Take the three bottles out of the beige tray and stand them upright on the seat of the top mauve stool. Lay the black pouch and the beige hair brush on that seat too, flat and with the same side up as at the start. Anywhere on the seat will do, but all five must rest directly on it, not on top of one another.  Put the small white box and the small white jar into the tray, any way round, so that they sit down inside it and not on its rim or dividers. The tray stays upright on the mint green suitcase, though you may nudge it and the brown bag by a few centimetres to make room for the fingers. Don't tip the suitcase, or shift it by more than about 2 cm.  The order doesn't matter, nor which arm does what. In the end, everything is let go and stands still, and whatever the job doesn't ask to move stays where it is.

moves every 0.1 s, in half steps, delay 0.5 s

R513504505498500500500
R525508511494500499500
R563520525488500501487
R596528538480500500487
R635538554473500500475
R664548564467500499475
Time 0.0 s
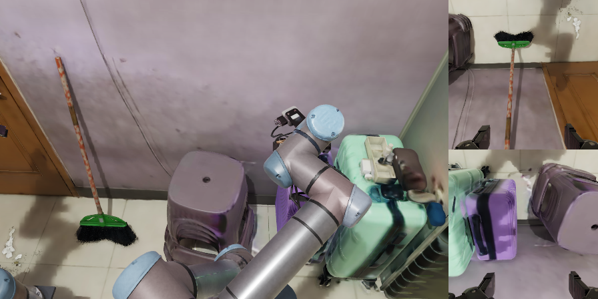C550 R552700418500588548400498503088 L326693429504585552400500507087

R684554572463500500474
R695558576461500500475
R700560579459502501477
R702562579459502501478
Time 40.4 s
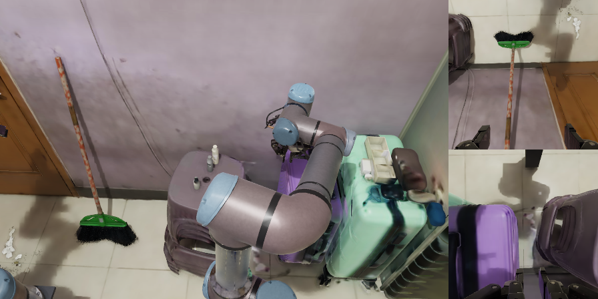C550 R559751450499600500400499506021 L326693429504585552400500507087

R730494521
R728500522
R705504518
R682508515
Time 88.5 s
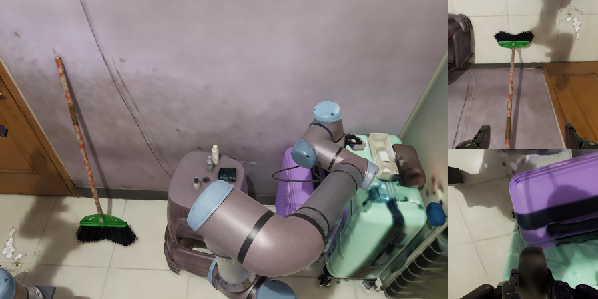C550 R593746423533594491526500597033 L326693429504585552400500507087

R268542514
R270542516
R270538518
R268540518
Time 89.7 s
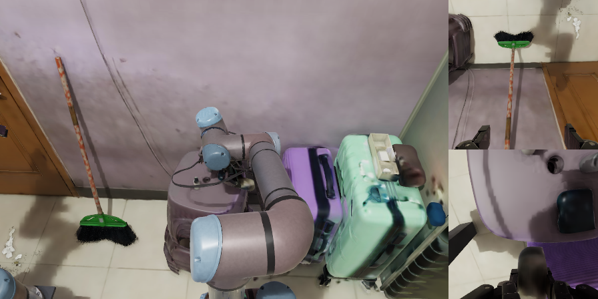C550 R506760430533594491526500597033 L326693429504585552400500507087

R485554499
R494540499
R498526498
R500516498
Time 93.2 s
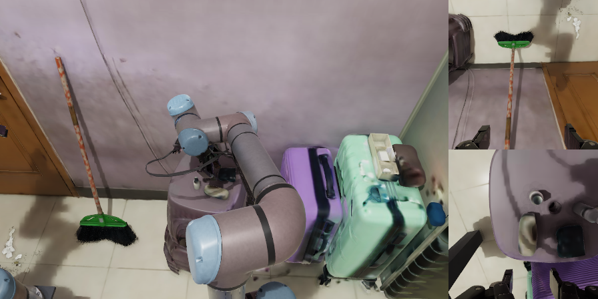C550 R492746431533594491526500597048 L326693429504585552400500507087

R500496502
hold
hold
hold
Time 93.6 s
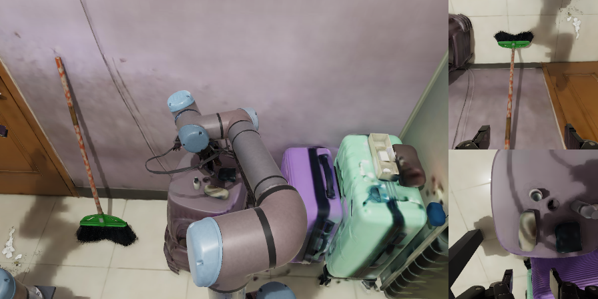C550 R493744431533594491526500597048 L326693429504585552400500507087

hold
hold
hold
hold
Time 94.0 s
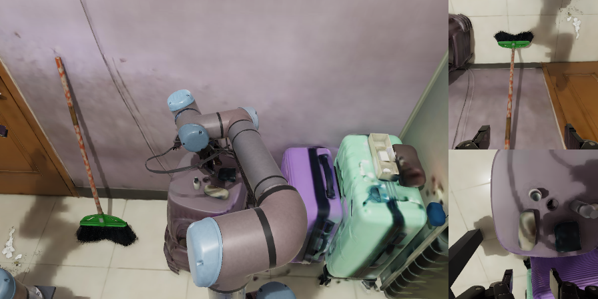C550 R493743431533594491526500597048 L326693429504585552400500507087

hold
hold
hold
hold
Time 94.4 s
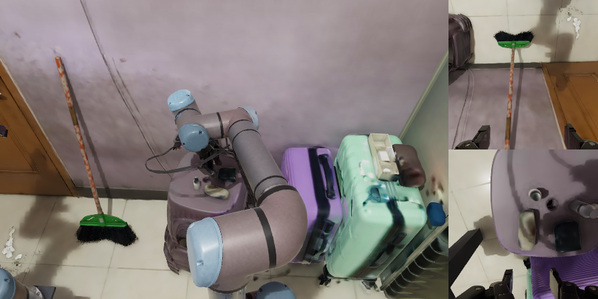C550 R493743431533594491526500597048 L326693429504585552400500507087

hold
hold
hold
hold
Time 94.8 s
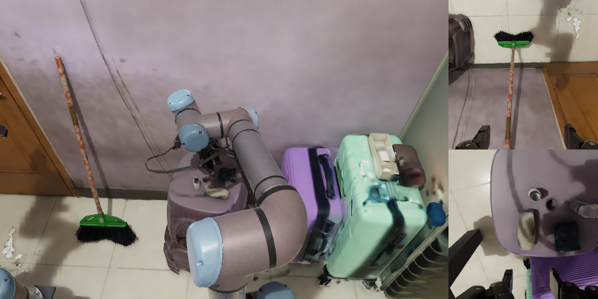C550 R493743431533594491526500597048 L326693429504585552400500507087

done
